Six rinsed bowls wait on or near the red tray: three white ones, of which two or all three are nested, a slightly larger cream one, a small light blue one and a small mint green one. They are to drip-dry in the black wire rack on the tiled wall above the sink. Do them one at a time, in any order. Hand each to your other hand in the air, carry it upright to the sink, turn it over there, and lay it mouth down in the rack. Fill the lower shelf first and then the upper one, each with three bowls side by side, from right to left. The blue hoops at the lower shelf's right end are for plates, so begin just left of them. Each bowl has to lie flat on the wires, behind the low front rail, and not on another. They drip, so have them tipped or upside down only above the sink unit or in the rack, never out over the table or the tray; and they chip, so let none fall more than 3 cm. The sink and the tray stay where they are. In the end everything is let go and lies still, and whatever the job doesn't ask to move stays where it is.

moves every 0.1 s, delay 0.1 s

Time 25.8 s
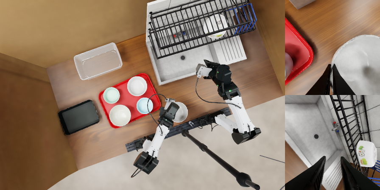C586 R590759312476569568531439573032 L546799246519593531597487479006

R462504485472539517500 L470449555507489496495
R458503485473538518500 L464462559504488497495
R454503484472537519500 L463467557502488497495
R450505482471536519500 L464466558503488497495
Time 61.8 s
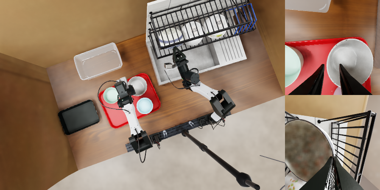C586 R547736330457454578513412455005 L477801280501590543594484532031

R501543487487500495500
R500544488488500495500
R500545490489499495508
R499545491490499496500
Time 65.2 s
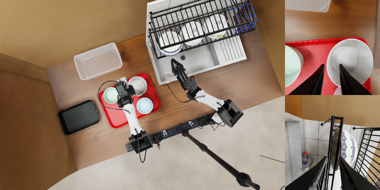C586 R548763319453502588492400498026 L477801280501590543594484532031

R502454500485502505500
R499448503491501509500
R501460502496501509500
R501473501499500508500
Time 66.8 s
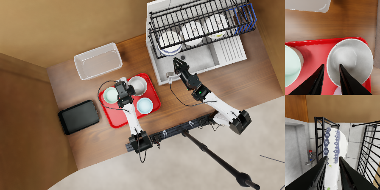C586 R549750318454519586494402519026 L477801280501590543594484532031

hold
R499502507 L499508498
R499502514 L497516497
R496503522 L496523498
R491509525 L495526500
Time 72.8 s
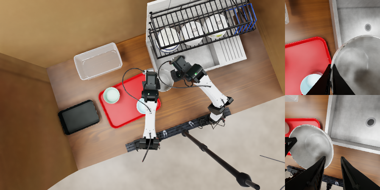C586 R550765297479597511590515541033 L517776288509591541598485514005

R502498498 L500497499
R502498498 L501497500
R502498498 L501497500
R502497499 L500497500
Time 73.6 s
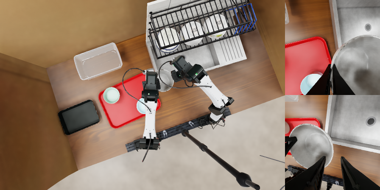C586 R551765296479597511590515540033 L517776288509591541598485514005

L500497500
L500498500
hold
hold
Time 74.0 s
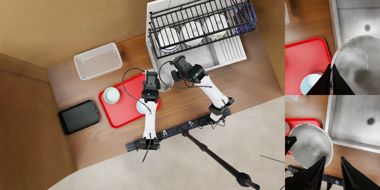C586 R551765296479597511590515540033 L517775288509591541598485514005

hold
R498507500
R496513499501500502500
R495519498
R496520497499500501500
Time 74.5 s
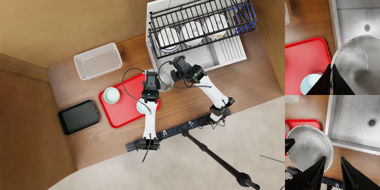C586 R550769297477597512590516540033 L517775288509591541598485514005

R496517498
R496515498
R497508498
R498502497
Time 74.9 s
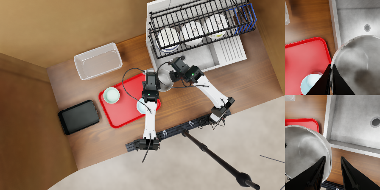C586 R549774297477597512590516540033 L517775288509591541598485514005

R498498497
R498498498
R498498498
R498499498
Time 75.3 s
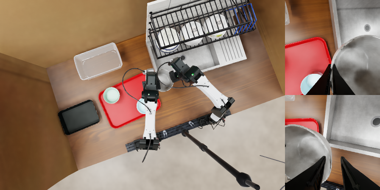C586 R549774297477597512590517540033 L517775288509591541598485514005

R498500499
R498500499
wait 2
R499500500501499501466
R500500500501500501466
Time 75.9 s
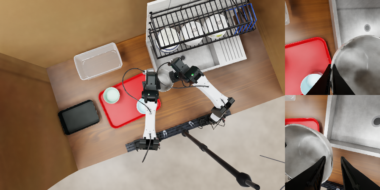C586 R548774297476596512590517540010 L517775288509591541598485514005

R501500499500500500489
R502500500500500499495
R502500500500500499495
R502500500500500499495
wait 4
L500501499500500500527
L500501499499500500527
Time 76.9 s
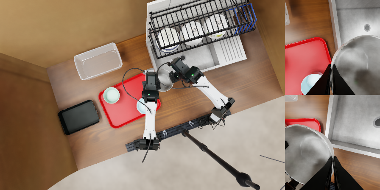C586 R549774296476596511590518540005 L517775288509591542598485513013

L500501499499500500518
R498499503
R498499502
R498499502
R498499502 L499492498
R498499502 L499483496
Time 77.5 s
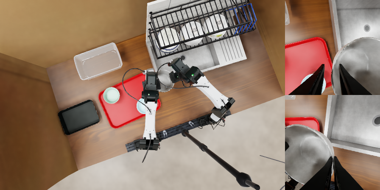C586 R549774296476597511590517540005 L517775287508591540598485514031

R499499501 L490466493
L481457489
R506496507502499499495 L459471483503499500500
R513494513504499498495 L441487480505498500500
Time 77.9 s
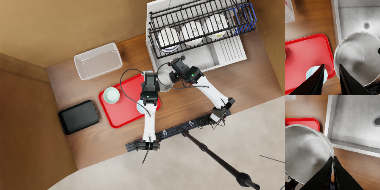C586 R549774296476596511590517540005 L512765283507591540598485516031

R529484527511496495495 L434513478503497499500
R544475540516495492495 L437533479500498499500
R554456542525492488495 L441544481498499498500
R557440537531489485495 L442546481498498498500
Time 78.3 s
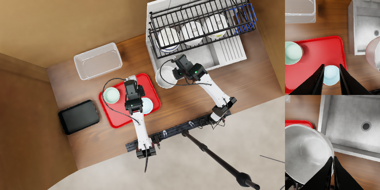C586 R559771306482596521590507544005 L487771275503590543595484527031

R554425524537486482495 L442543482500498498500
R552418517539486480495 L442542482501498498500
R552419513540486477495 L442544482500498497500
R552424511540488475495 L442549482499498496500
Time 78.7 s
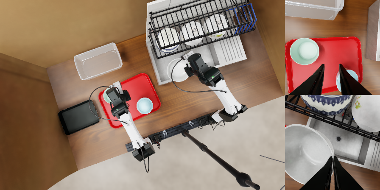C586 R573746313489582556582475552005 L464781269498589545592484536031

R553431507538489472495 L443554482498498495500
R554440503536491469495 L443555482498498495500
R554443501534492468495 L450550484499498495500
R553445499533492467495 L456545487499499496500
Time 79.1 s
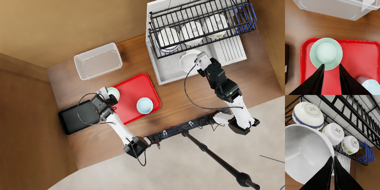C586 R586719315492548587569440540005 L443795262496590544588483545031

R551445497532492467495 L468533492500500497500
R547446496532492466495 L476522497
R540450495530491466495 L486511503502502499500
R532453496529488466495 L491507505503502499500
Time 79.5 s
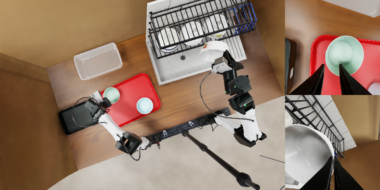C586 R606694314497506600551414507005 L435803258496591542586482547031

R524459503529486466495 L495507505502502499500
R518463509530484467495 L496507505502502498500
R507481528528482468495 L496508504502502498500
R498497546527480469495 L496508504502502498500
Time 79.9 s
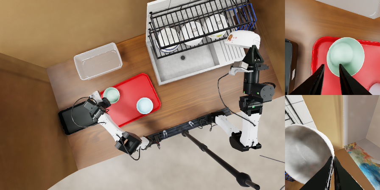C586 R621671313490464593526409468005 L434803259496590543587481546031

R489522566517482473495 L498507502
R486540579507485478495 L499503502
R485545576499490486495 L499500502
R486536566498494492495
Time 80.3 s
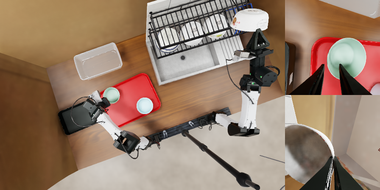C586 R618676335467452581513413453005 L434804260498590544587479545031

R488519549500497495495
R489507537503499497495
R489506532503499498495
R491510533
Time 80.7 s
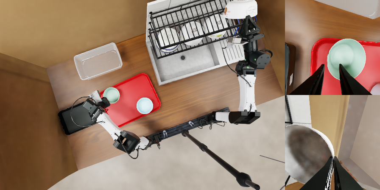C586 R615683350464453581511412454005 L434805260499590544587479545031

R493513531
R495513528
R497506518
R499500510
